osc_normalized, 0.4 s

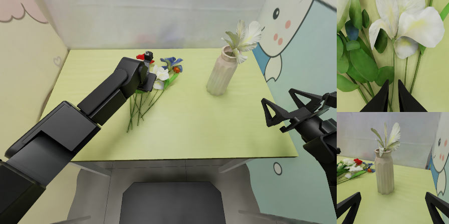R 470 -303 187, 94 34 -9, 34 -94 0, 99. L 615 110 59, 34 -12 -93, -34 -94 0, 14. Base. Camera 218 25 547, 49 -1 -87, -1 -100 0

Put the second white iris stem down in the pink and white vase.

[0.000, 0.000, 0.000, 0.000, 0.000, 0.000, -1.00, 0.014, -0.023, -0.055, 0.012, 0.041, -0.005, 0.70, 0.000, 0.000, -0.002]
